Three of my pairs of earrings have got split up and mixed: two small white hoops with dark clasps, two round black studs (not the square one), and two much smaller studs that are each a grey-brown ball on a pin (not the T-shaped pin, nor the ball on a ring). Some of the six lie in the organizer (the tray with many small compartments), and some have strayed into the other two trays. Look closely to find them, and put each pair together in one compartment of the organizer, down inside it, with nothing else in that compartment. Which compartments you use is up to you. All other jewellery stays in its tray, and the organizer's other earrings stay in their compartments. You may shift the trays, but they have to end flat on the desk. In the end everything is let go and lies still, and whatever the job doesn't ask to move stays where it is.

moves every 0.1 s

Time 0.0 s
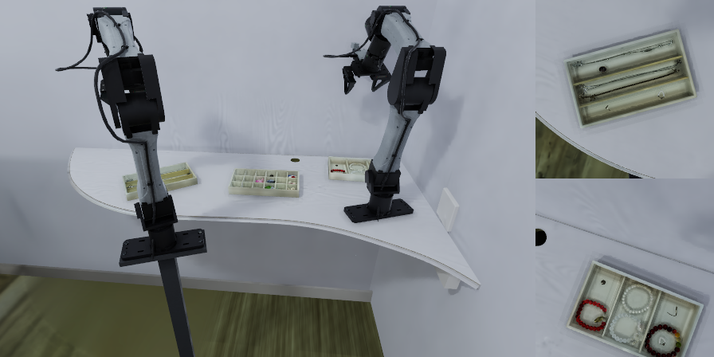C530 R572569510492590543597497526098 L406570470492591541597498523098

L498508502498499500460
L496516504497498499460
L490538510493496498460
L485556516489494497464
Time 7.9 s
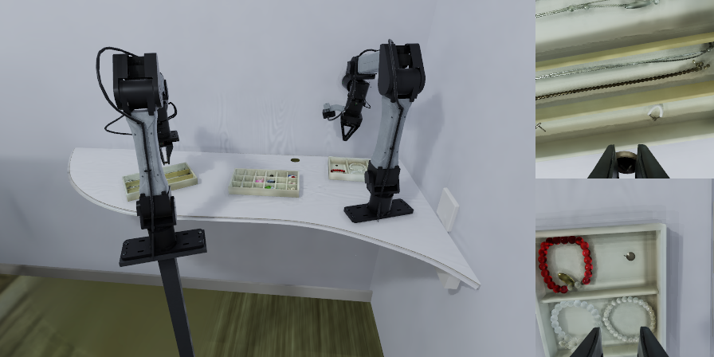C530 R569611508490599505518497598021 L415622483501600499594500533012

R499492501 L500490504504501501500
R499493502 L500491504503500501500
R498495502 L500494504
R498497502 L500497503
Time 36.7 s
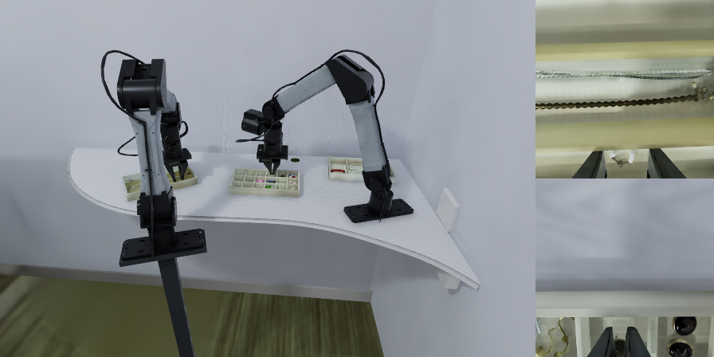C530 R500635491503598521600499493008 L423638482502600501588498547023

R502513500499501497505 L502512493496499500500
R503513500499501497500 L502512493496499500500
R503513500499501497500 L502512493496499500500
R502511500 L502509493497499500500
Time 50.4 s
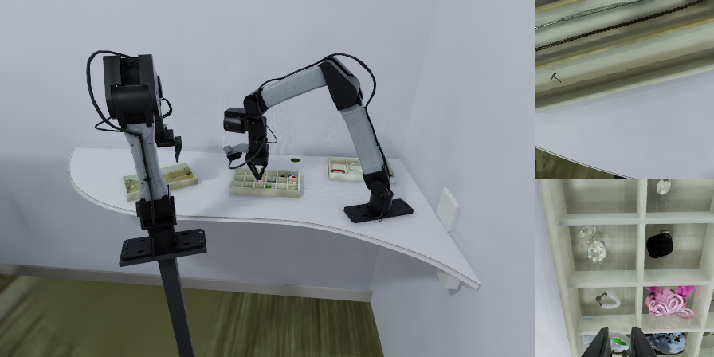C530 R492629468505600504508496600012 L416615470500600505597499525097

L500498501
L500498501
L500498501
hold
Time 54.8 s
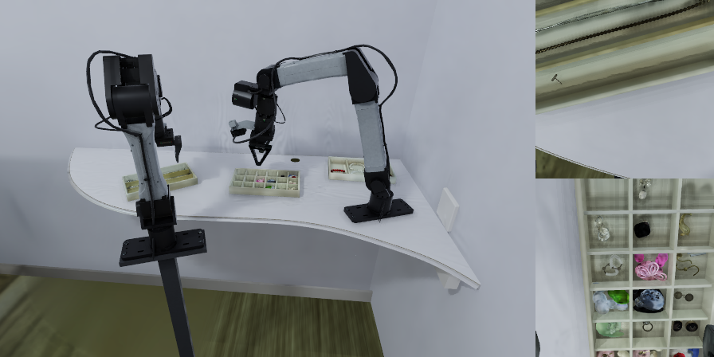C530 R495608470488599506509496599091 L416615470499600506597499525097

R524442511501499520512
R520465506500497514500
R514478504499497511500
R506485502499497508500
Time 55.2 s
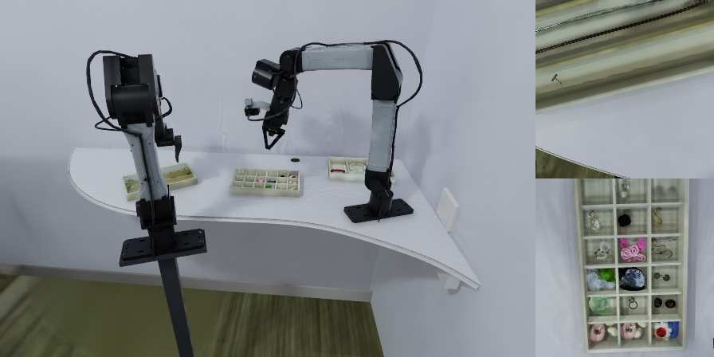C530 R502599472477597505510497599097 L416615470499600506597499525097

R501488501500497507500
R498487501501498507500
R498487501501498507500
R498486501502499506500
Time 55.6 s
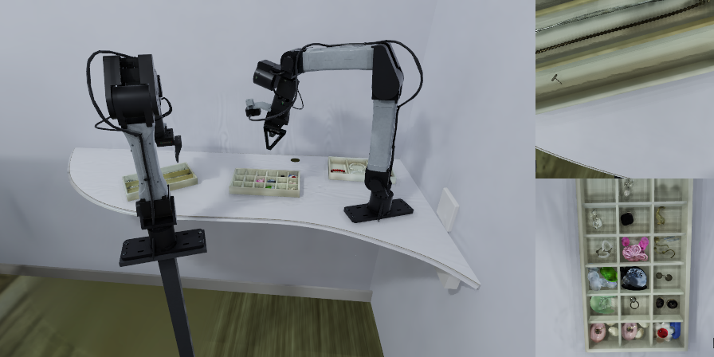C530 R502599472476597504509498600097 L416615470499600506597499525097

R499486502502499506500
R499488502501499505500
R499492502501499504500
R498497501
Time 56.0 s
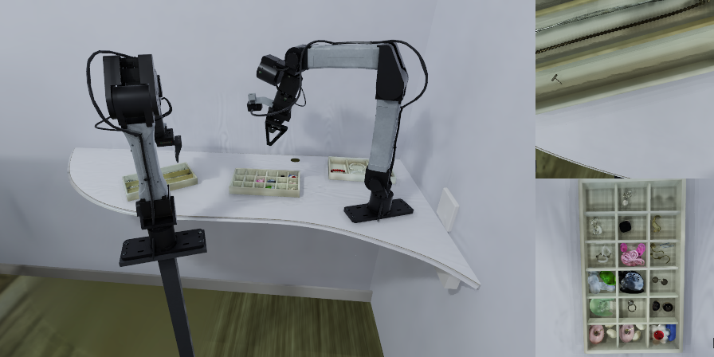C530 R502596473471596505508497600097 L416615470499600506597499525097

hold
hold
hold
hold
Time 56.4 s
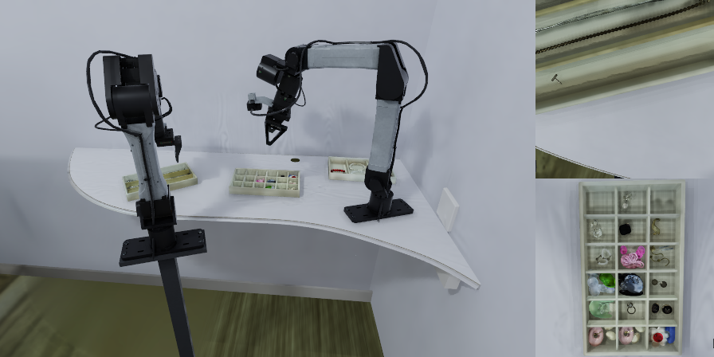C530 R502596473471595505508497600097 L416615470499600506597499525097

hold
hold
hold
hold
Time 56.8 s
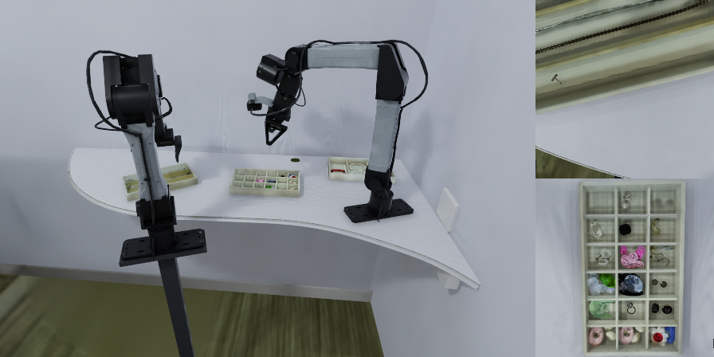C530 R502596473471595505508497600097 L416615470499600506597499525097

hold
hold
hold
hold
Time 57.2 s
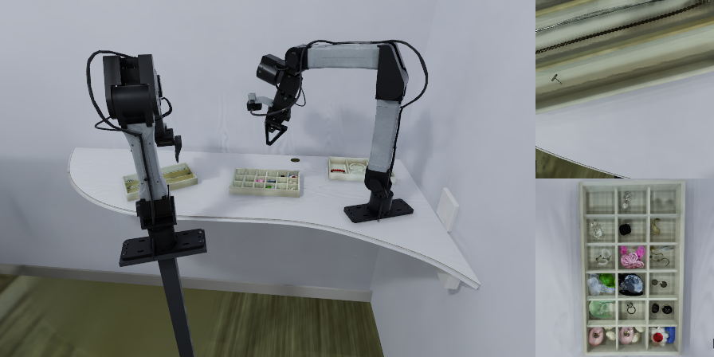C530 R502596473471595505508497600097 L416615470499600506597499525097

hold
hold
hold
hold
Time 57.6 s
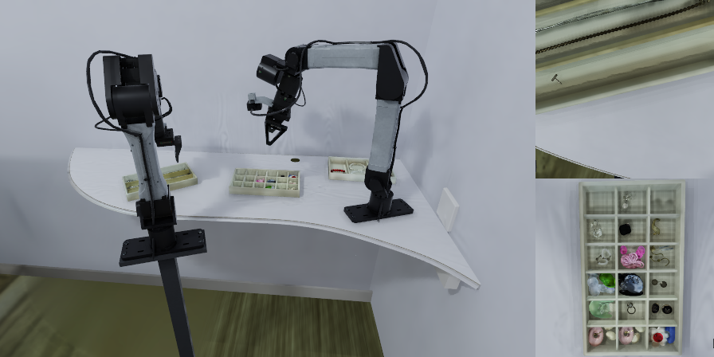C530 R502596473471595505508497600097 L416615470499600506597499525097

done
